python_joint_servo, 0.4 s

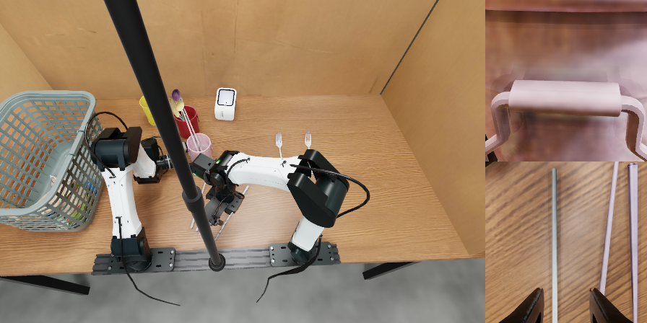R joints 57 92 60 -56 -6 -93, 140 -9 82, -7 9 -99, 50 86 4, 30. L joints 1 133 45 62 70 25, 390 99 35, 32 -93 -14, -94 -33 2, 88. Camera -181 -49 852, 55 -3 -84, -4 -100 1
right.servo_j([0.994, 1.610, 1.047, -0.972, -0.097, -1.628])
right.gripper.move(0.030)
left.servo_j([0.011, 2.314, 0.789, 1.078, 1.222, 0.437])
left.gripper.move(0.088)

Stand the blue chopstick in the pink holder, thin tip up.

right.servo_j([1.029, 1.681, 0.925, -0.827, -0.010, -1.567])
left.gripper.move(0.082)
